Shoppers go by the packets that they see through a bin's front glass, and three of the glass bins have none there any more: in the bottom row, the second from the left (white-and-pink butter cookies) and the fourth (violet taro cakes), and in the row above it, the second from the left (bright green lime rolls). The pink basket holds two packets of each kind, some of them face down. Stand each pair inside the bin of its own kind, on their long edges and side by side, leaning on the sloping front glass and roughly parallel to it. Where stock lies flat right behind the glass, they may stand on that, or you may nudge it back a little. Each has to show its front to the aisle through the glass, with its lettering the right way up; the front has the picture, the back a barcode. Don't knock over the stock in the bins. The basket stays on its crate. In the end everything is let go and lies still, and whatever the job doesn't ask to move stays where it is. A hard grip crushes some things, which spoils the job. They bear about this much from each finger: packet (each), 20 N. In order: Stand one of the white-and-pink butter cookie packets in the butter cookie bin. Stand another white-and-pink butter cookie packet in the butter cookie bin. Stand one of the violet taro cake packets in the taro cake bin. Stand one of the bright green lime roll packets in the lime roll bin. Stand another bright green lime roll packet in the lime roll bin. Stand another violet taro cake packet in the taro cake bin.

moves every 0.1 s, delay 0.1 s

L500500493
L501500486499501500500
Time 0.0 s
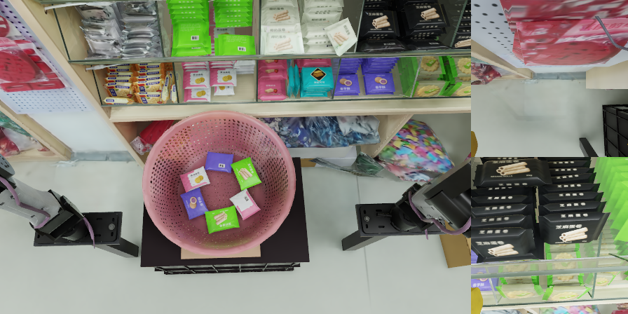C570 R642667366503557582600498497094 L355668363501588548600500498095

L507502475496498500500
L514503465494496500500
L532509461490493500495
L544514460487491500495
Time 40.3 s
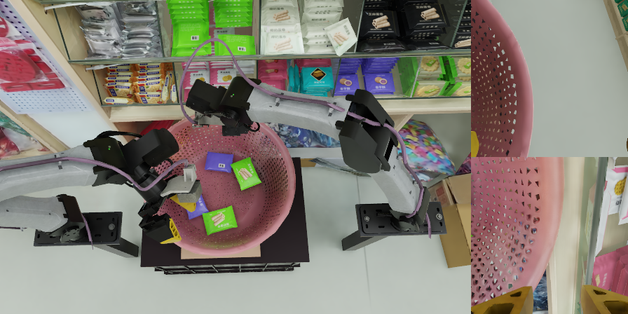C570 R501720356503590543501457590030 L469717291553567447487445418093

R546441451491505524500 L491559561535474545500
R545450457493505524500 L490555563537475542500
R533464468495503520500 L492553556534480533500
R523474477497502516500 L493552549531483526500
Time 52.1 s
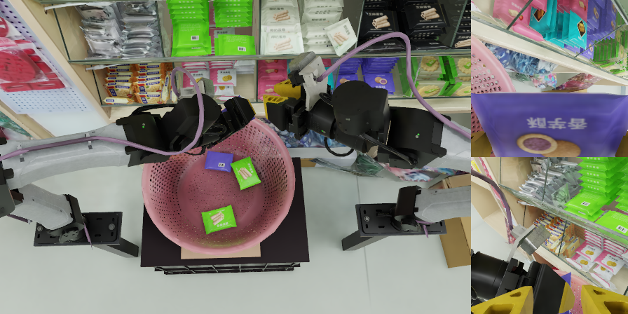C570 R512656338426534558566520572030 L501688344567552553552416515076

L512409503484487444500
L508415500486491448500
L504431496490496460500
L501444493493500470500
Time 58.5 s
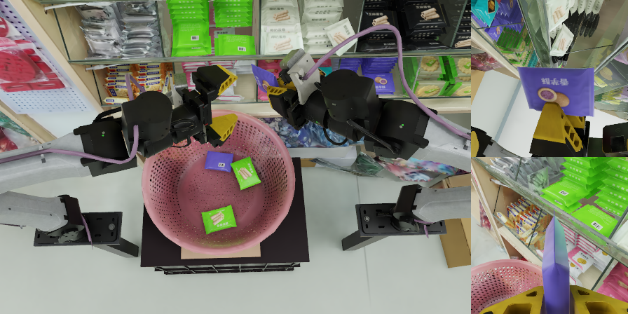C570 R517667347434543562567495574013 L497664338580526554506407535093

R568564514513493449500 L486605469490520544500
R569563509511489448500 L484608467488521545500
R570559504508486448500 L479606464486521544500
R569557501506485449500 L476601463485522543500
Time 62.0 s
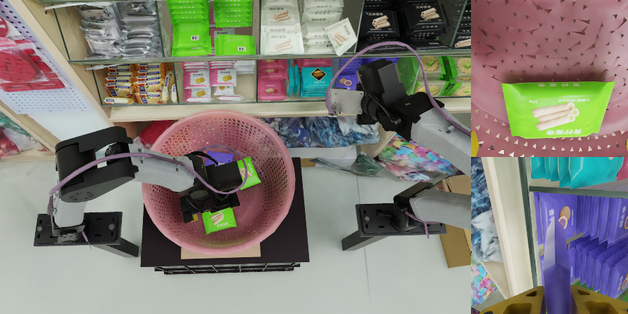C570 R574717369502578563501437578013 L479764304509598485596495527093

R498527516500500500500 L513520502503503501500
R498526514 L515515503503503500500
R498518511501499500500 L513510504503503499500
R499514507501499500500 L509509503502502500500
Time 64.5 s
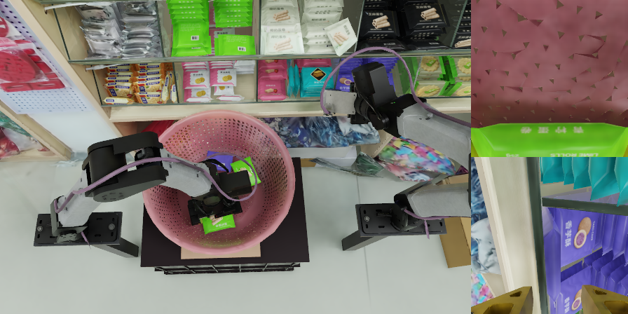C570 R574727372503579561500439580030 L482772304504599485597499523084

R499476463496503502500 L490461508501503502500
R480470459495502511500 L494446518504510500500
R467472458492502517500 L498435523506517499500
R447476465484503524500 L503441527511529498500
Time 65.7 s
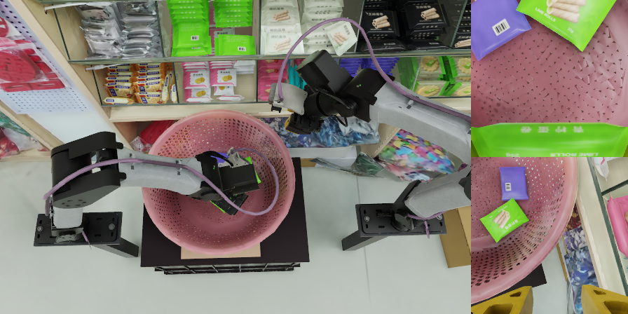C570 R521708348453587514524498597030 L486747318507596527569515429084

R423471456465502517500 L494468513526552517500
R429473459469501513500 L495466513527551519500
R435474461472500511500 L496465514528550521500
R451479470479500507500 L496464513529548524500
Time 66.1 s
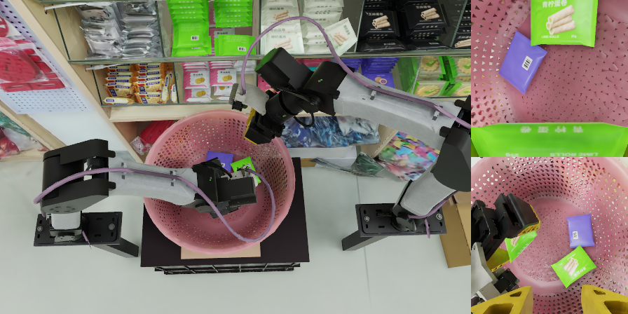C570 R498702337442580489521528594030 L485742321509588547521545413084

R465483477485500505500 L497463513529546526500
R481488486490500503500 L497462513530544528500
R491490491494500502500 L495461513530542530500
R495492494496500501500 L495460512531539532500
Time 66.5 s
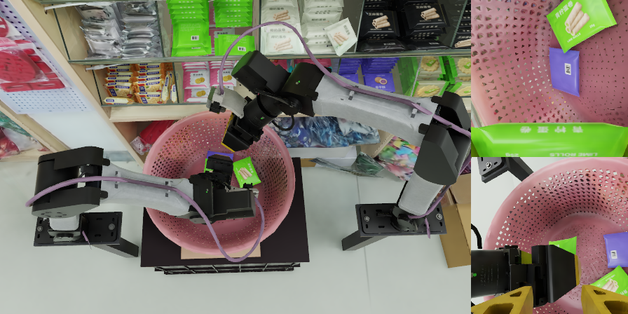C570 R490700333439577481520539590030 L485735323512575566468565432084

R495492495 L495459511532537534500
R496492495 L495458510532534537500
R495493495 L494458510533531539500
R496494495 L494456510533528540500
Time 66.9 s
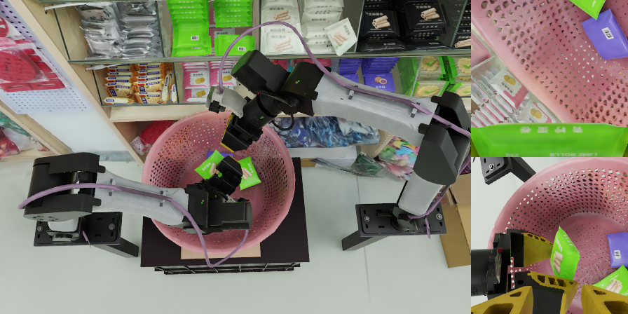C570 R490699332439576480520540589030 L485728325514559579429562466084

R498497496 L492456509533525542500
L491458507530520539500
L492461505527516535500
L492469504520510526500
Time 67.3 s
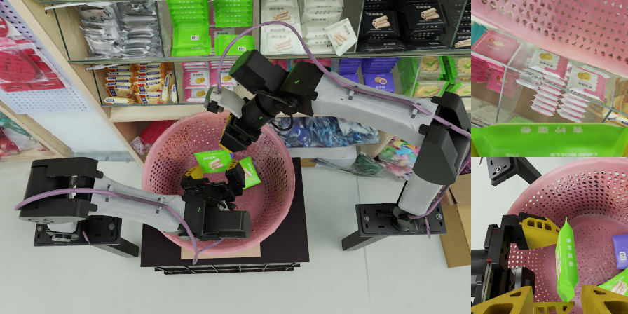C570 R489698331438576479520541589030 L485719327516537591404528506084

L492475503514506518500
L492480503508503509500
L493484502504502504500
L493487502
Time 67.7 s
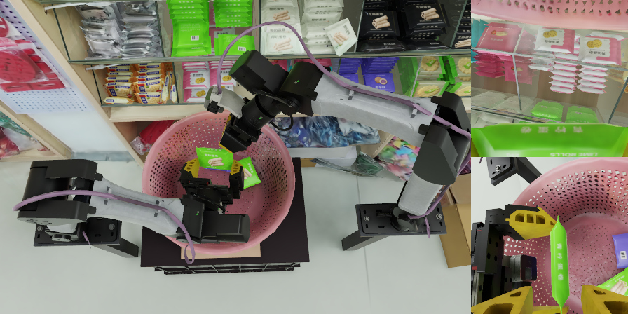C570 R489698331439576478520541589030 L485716327516530594401511513084

L493487501
L493487501
L493487501
L495489501
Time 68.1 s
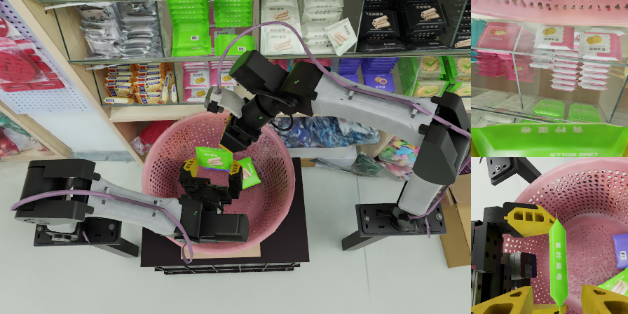C570 R489698331439576478520541589030 L484714327517529594402511514084

L496494501
L497500501
L498502501
L499502500
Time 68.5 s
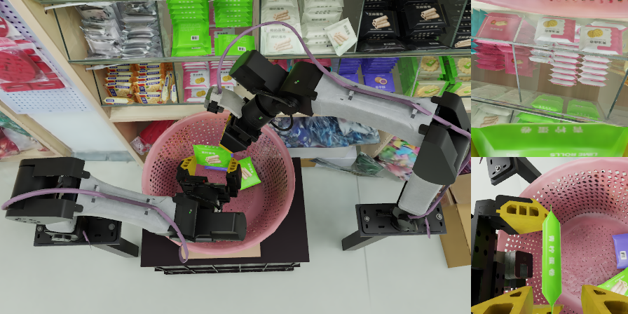C570 R489698331439576478520541589030 L483712327517529594402513514084

hold
hold
hold
hold
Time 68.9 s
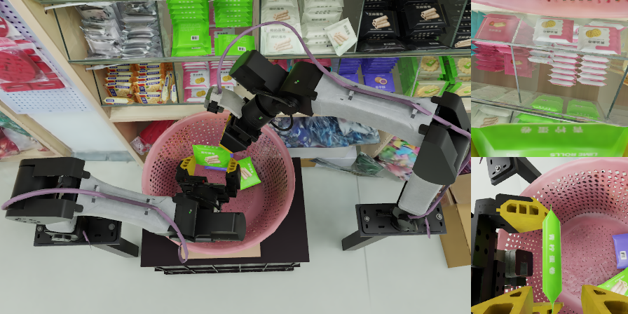C570 R489698331438576478520541589030 L483712327517529594402512514084

R494502501501501501500
R489504502501502502500
R481511500501503502500
R477518498501503501500
R477523496
R481525496501502499500
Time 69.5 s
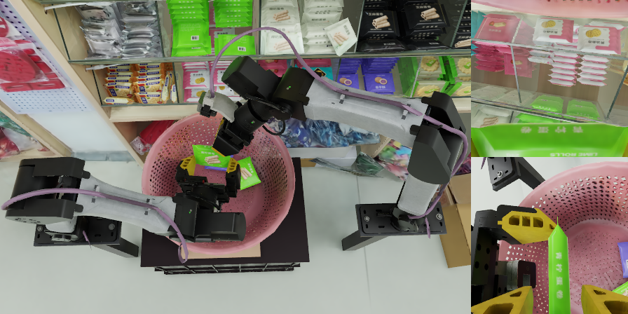C570 R483702329437575478520542589030 L483712327517529594402512514084

R487521498
R493519500501501498500
R498514502501501498495
R500512502501501498495
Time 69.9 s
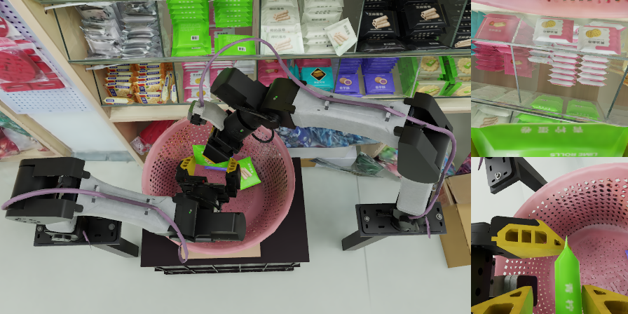C570 R479706328438575478520542589029 L483712327517529594402512514084

R501509502501501499494
R501508502501501499494
R501508501501501499494
R501507500500501499494
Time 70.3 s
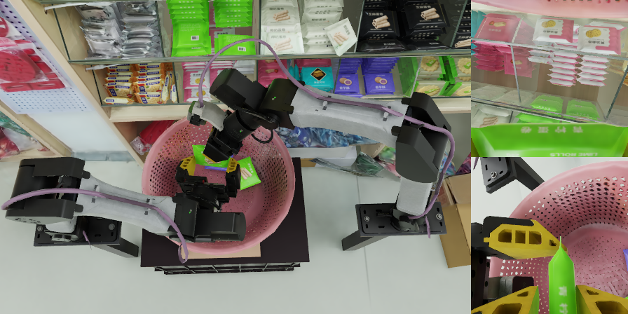C570 R479706328438576479521541589021 L483712327517529594402512514084

R501507499500500499494
R501506499500500499494
R501505498499500499495
R502504498
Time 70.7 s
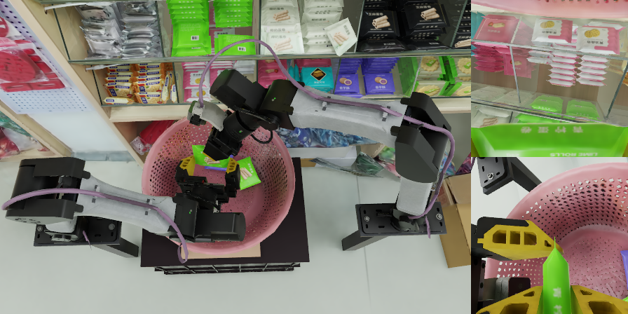C570 R479707329437576480521541589016 L483713327517529594402511514084

R502503498
R501503498499500499507
R501502498 L501498501
R501502498 L501498501501500500511
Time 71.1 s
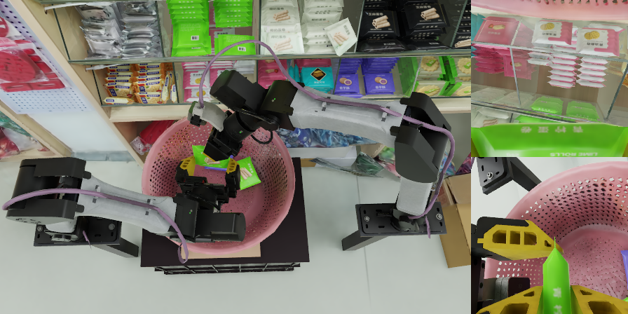C570 R479708329437576480521541589016 L483713327517529594402511514084

R501502499 L501498500501500500511
L501498500501500500507
R501498501 L500498500
R501496502
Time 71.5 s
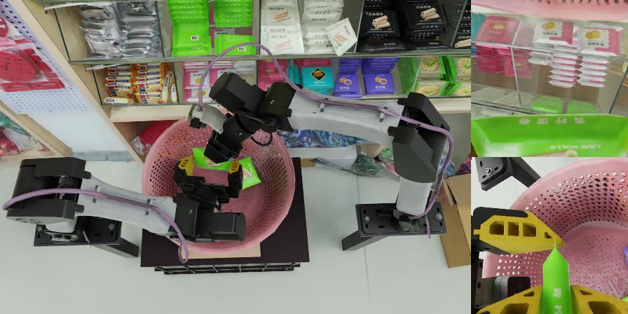C570 R479709328439576479521541589016 L483713327517529594402512514093

R501496502
R502492504502499500500 L493500497500498501500
R504489507503498498500 L488500493500497502500
R500473518513495500500 L488499483498497499500
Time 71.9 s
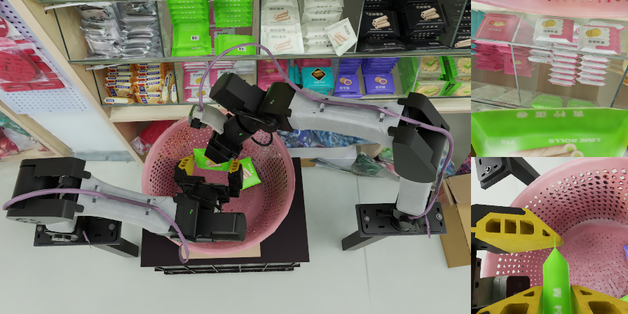C570 R481709327441577479522541588016 L483711327516529594402513513093

R494458531523492502500 L488500475496497497500
R489444546538490504500 L493506475489494489500
R488438553548488504500 L497512480483491481500
R489436555555488501500 L500523492474485472500
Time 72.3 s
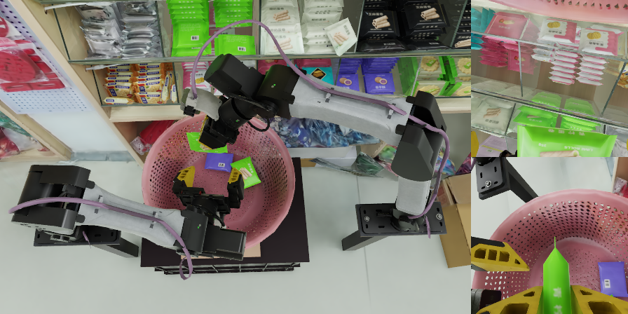C570 R476695335437577490513523596016 L484710319518531593403521511093

R491435556559488499500 L503531499468481466500
R492439553556490497500 L506535505464478463500
R494442551552492496500 L511535507462476459500
R495456548540496496500 L514535506460475458500
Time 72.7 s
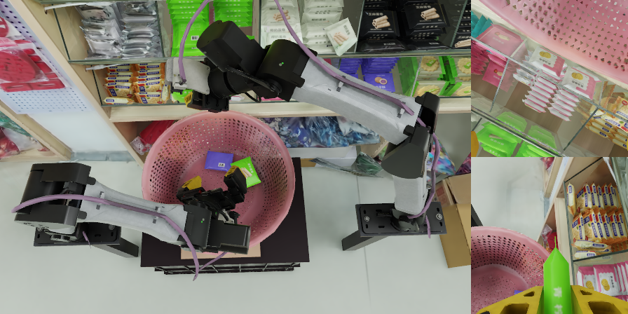C570 R471671352431568525501466594016 L485718321515551584417553482093

R497467548530498497500 L515534503460474457500
R501483542519501497500 L515533502459474457500
R504493539512503497500 L517530501458473457500
R505497526507503498500 L519527500457473457500
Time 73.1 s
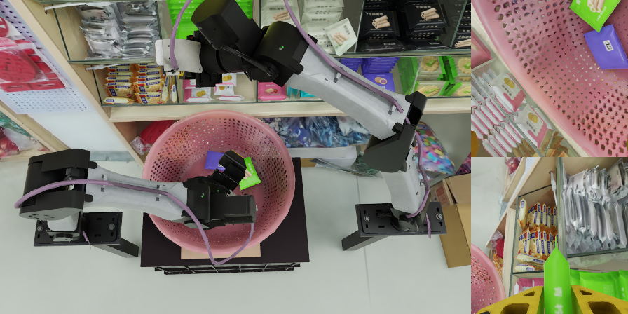C570 R469663362430562537498448585016 L488727325516569570445566448093

R503495514505502499500 L522524500457473457500
R502493507505501500500 L523523498456473458500
R501490506505501501500 L524520498456473459500
R501490506505501501500 L524517498455474460500
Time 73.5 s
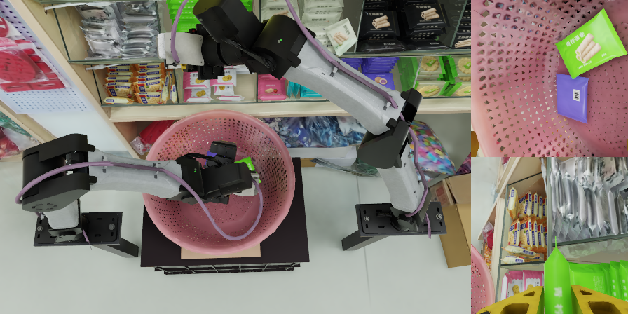C570 R470665366433563538498446584016 L491737329529584546494550413093

R501490507504501502500 L524516499456475461500
R500491506504501502500 L522521501461479466500
R499492504503501502500 L522526503467483471500
R499493503502501502500 L518538501476490480500
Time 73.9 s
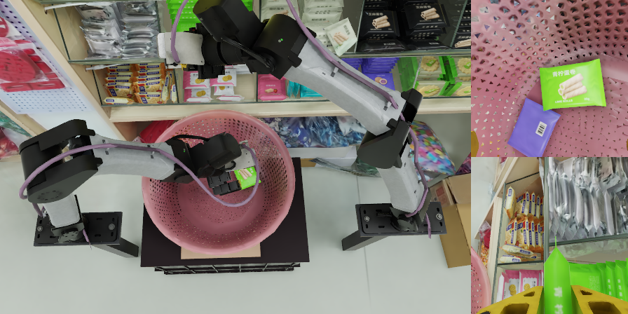C570 R470664366433562540498444583016 L495744334546584528530515406093

R498493502 L514544500483494487500
R498496501 L510538496488498492500
L508529494491500495500
R499503500 L507513495494501494500
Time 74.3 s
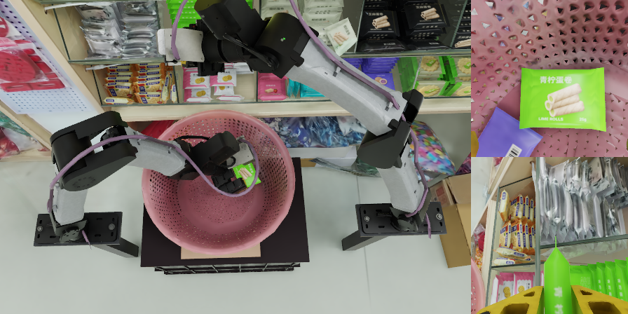C570 R470661367432560542500443582016 L496758335548585521536502407093

R499504500 L507503496495501494500
R499504500 L507499497496500494500
R499504500 L505499496496500495500
R500504500 L504500496496501496500
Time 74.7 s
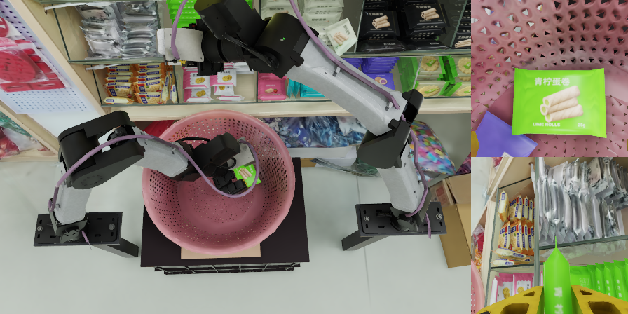C570 R470662367432560542499443582016 L497759335550584520536501407093

R500503500 L503500496496501496500
L501501496497501497500
L499502497
L498503497
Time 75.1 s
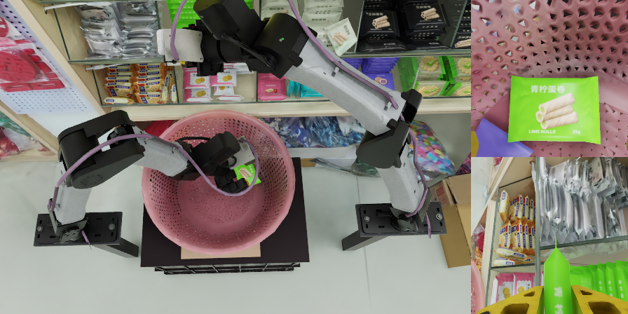C570 R469662367432560542499443582016 L498758335553583518535498407093

L498503497
L498502499
L498502499
hold
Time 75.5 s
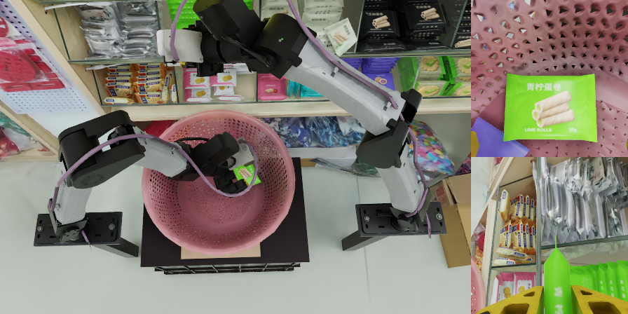C570 R469663367432561541499443582016 L498759334553583517535497406093

hold
R501498499
R500498501501500501500 L502503501
R500497503501500503500 L504506502500501501500
R500501505502500503500 L509513504500501502500
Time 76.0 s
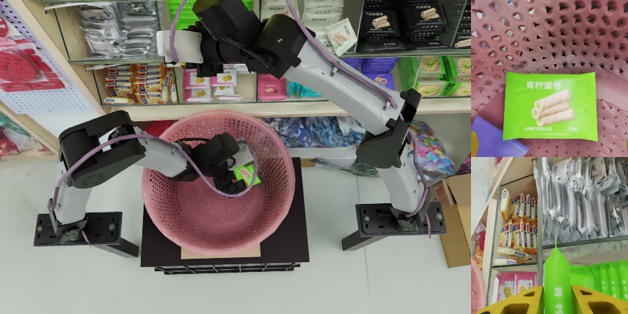C570 R469664367432561541499443582016 L498760334553583517535497406093

R502501507502500504500 L517516507500502502500
R505499509503500505500 L523516509
R507502509502500504500 L523516508500502500500
R507504508502499503500 L518514506
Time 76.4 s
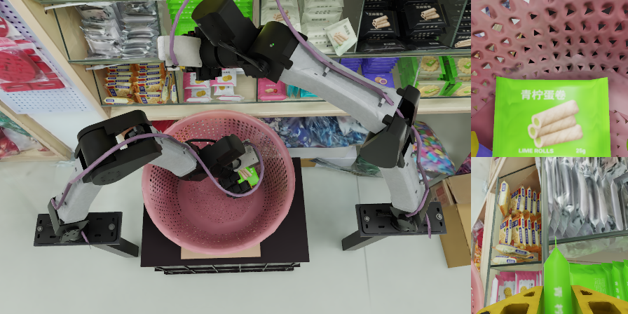C570 R469672371433561542500443582016 L501768335550585516535496407093

R507506507501499502500 L516512505
R507502503 L513507504501502500500
R508502501 L513503504
R508502501 L511499504
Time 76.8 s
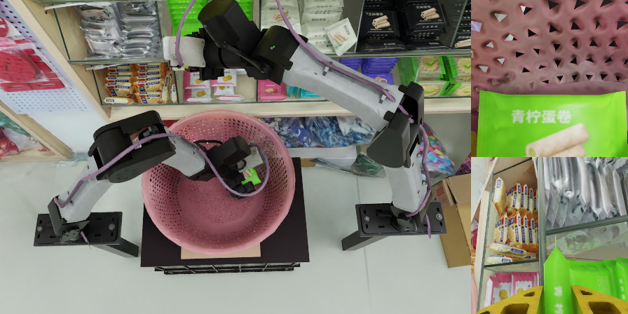C570 R469674373431559542501443582016 L504772336549586515535496406093

R508502501 L508501502
R508502501499500497500 L506500501
R508502501499500497500 L505500501
R508502501499501497515 L504500501501502500495
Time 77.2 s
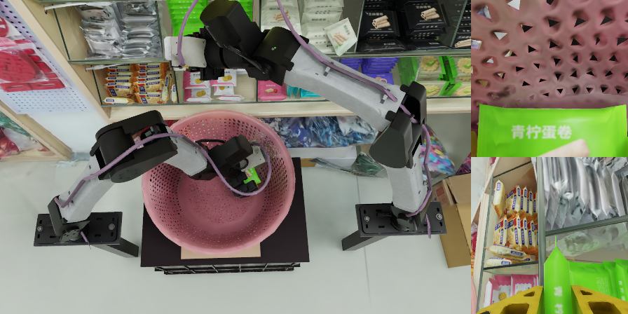C570 R469674373430558542501443582016 L505773337550585515535496406093

R508502501499501497515 L504500501501502500495
R508503501499501496510 L503500501501501500494
R506501500 L502500500501501501494
R502497499 L500500500500500501494
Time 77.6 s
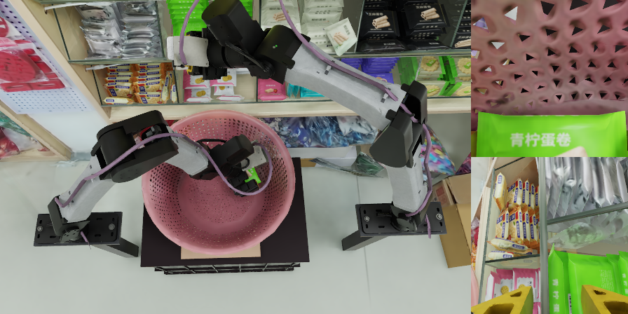C570 R472677373433562541500444583030 L506773337550585515534496406085

R498493498 L499500500500500501495
R497492499
R497491500502500503500
R498492501
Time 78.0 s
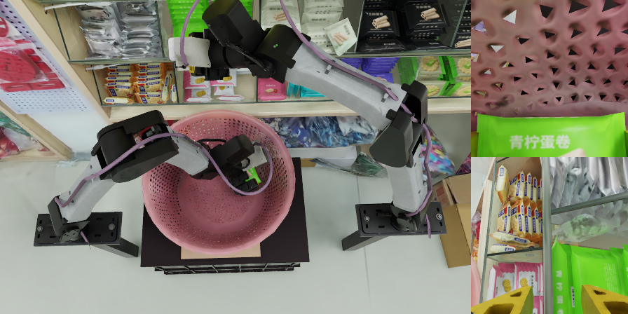C570 R472677373434562542500444583030 L506773337550585515534496406084

R498493501 L499500500500500501507
R498493501
R498494500
R499495500
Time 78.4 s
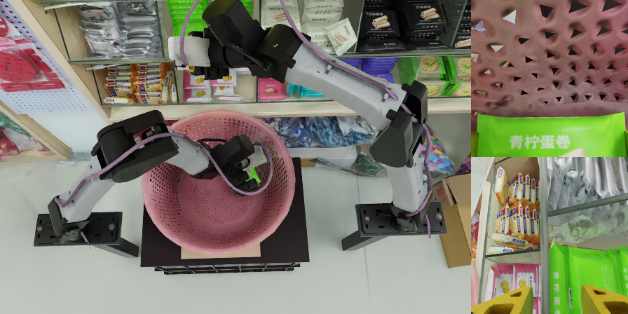C570 R472676374433561542500444583030 L506773337550585514534496406084

R499496500
R500498499
R501498499
R501499499
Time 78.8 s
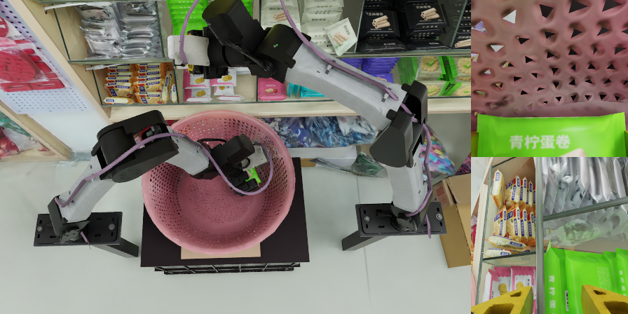C570 R471676374433560543501443582030 L506773337550585514534496406084

R501499499
hold
hold
hold
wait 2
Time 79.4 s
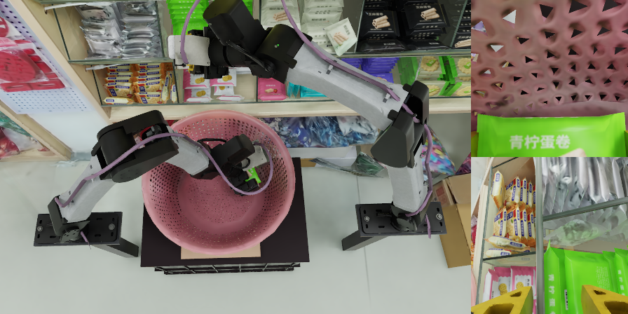C570 R472675374432560543501443582030 L506773337550585514534496406084

hold
R501498497499500498500 L498497499
R502496494498501497500 L496494499
R502488484497502497500 L492480496499500502500
R501482474495504498500 L487467494
R508481462488508501500 L488445493502500498500
R516481454481513503500 L496426496505500491500
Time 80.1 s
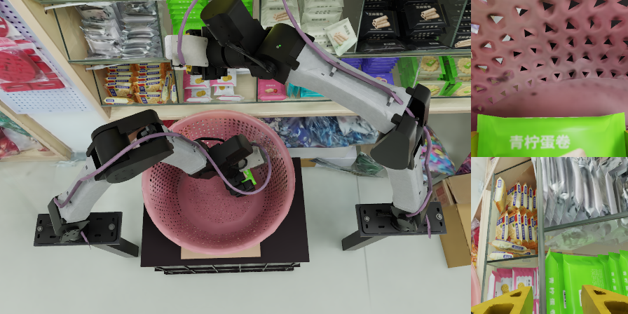C570 R471669367433560543502444583030 L501768335545589513534496406084

R533483455471520505500 L508412502509500483500
R545486459463526506500 L516408505512501478500
R554491465458532506500 L522408507514501475500
R558496468454535506500 L524408508516501473500
